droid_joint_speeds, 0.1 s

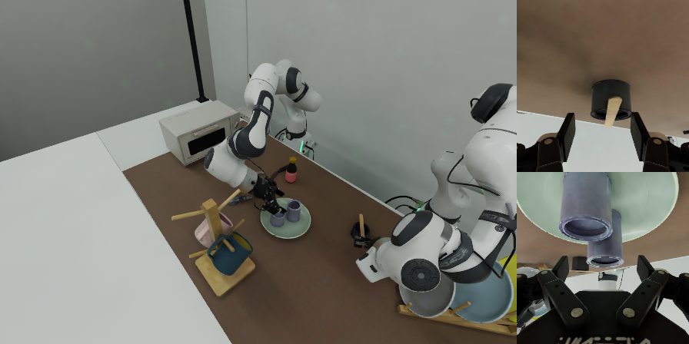R joints 10 42 16 -75 32 93 57, 525 -9 98, -57 49 -66, -66 -75 1, 84. L joints 3 12 -10 -118 -23 94 -29, 407 291 73, -58 -40 -71, 58 -82 -1, 56. Camera 993 370 787, -49 -56 -66, -75 66 0

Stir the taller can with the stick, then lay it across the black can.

[0.00, 0.00, 0.00, 0.01, 0.00, 0.00, 0.00, 0.04, 0.01, -0.01, -0.01, -0.01, 0.00, 0.00, 0.00, 0.36]
